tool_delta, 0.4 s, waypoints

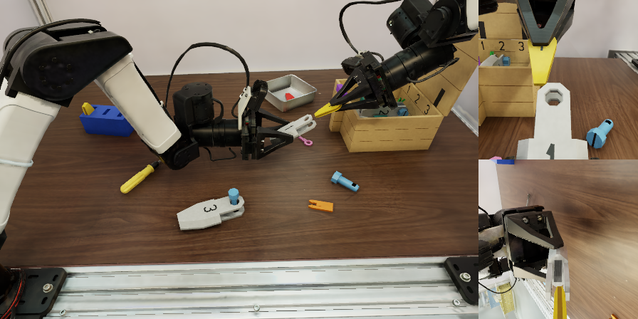R 181 309 507, -84 54 -2, 54 84 2, 8. L 81 365 495, 100 2 1, 1 0 -100, 43. Camera 454, -2 66 75, 100 3 0

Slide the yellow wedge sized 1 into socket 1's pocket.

R495498506500497498492 L502500499500501500457
